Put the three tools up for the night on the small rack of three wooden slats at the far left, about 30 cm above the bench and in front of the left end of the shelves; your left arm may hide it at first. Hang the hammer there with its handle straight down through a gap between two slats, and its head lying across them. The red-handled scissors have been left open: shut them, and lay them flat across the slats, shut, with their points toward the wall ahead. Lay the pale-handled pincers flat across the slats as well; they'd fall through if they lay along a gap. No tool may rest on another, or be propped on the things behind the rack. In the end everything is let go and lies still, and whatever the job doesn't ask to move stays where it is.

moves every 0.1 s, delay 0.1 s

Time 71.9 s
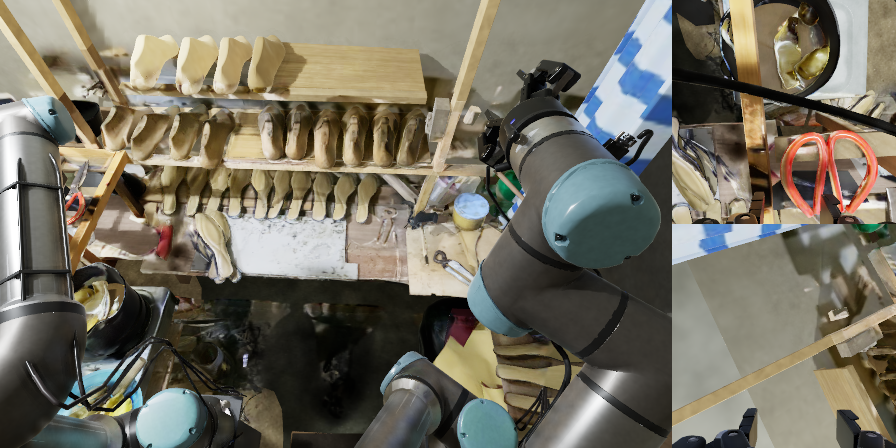C556 R561589366512535593452584475060 L346663383501598518401499513049

L561441471521494497510
L561441471521494497510
L561441471521494497511
L561441470521495497510
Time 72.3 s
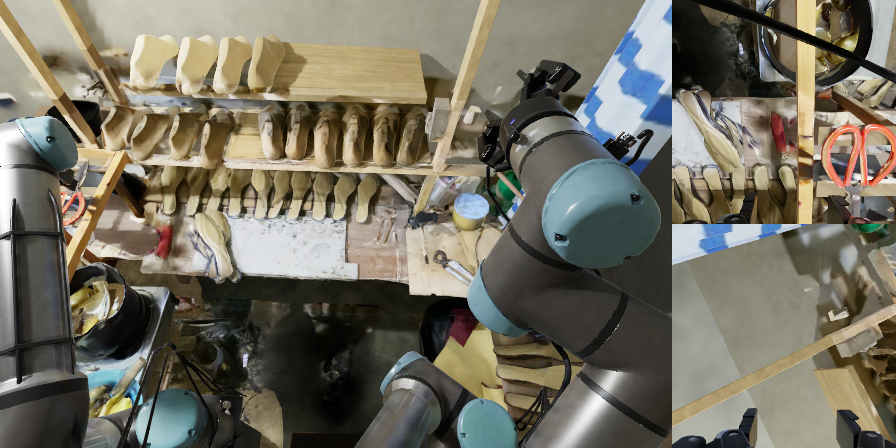C556 R561589366512535593452584475060 L361648376502594535400499508059

L546455477515496498506
L531469484510497499505
L517483491506499499500
L508492496503499500500
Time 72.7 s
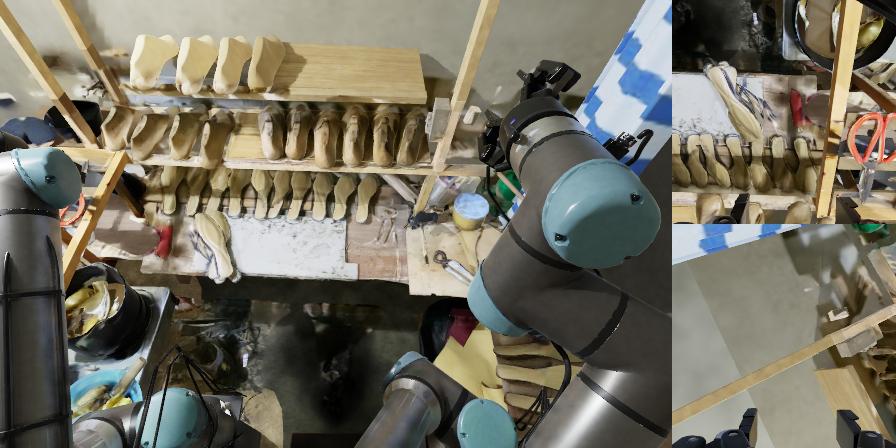C556 R561589366512535593452584475060 L371638371502589546400500505065

L504497498
L502499500
hold
hold
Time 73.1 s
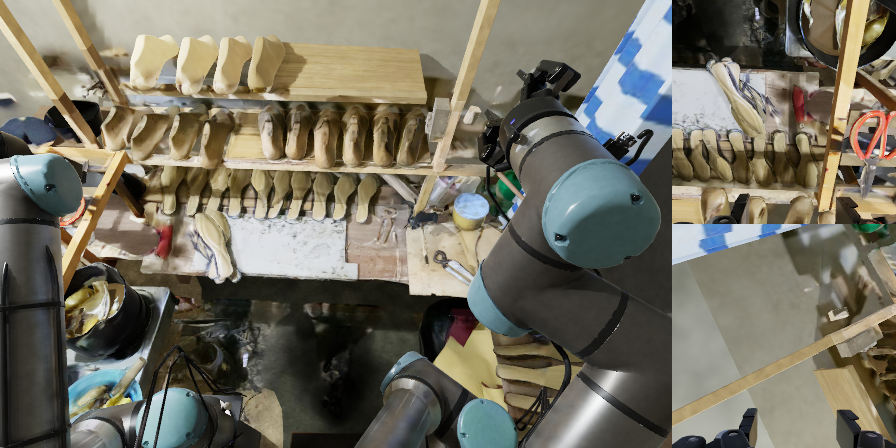C556 R561589366512535593452584475060 L372637370502588547400500504065

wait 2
L502501502
L507505507499500498500
L517510515497499496500
L528518525495498494500
L542526535493497492500
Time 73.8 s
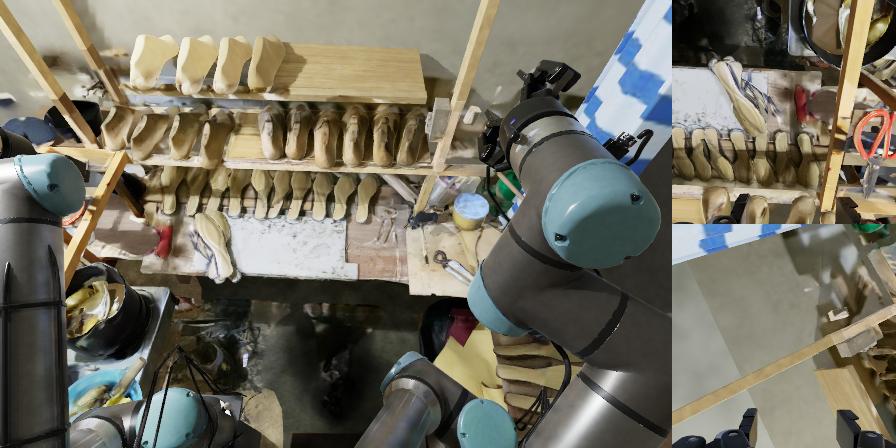C556 R561589366512535593452584475060 L375638372503589546400502504065

L557534543491495491500
L571541549489494490500
L586548551487493490500
L601553551486492490500
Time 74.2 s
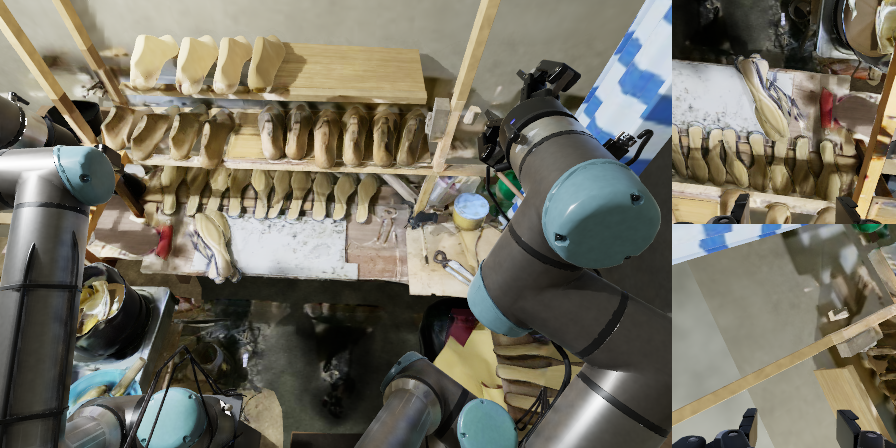C556 R561589366512535593452584475060 L389647383509592539400510499065

L614559547484492492500
L591546534488493494500
L599549527487493495500
L608553520486492497500
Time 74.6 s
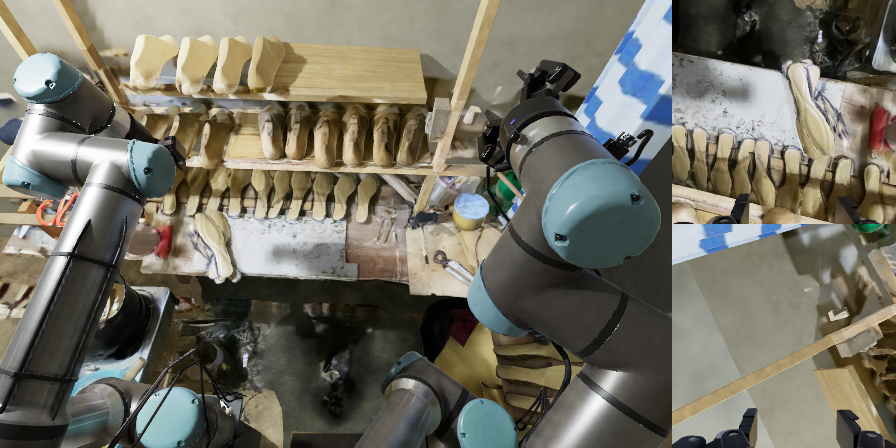C556 R561589366512535593452584475060 L413659393513595529402516491065

L623560513485491498500
L599549507488493499500
L606552499488492501500
L610554490488491502500
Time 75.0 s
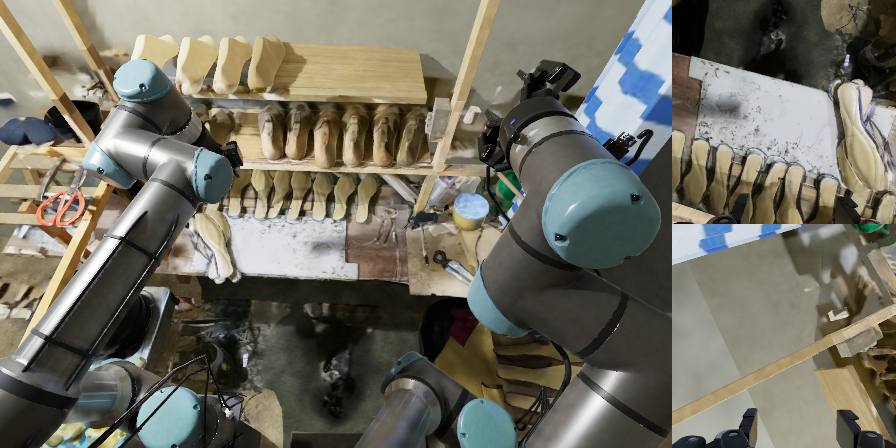C556 R561589366512535593452584475060 L439672397513597519403516483065

L620559481488490504500
L595547482491492503500
L596549474491492504500
L594549468492492505500
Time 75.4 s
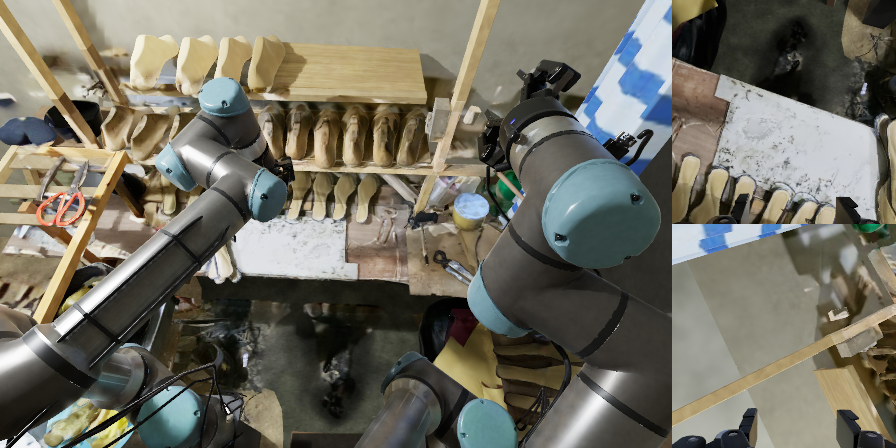C556 R561589366512535593452584475060 L465684393509599511404512474065

L595551461493492506500
L593550456494492507500
L584547454495493507500
L572541456496494507500
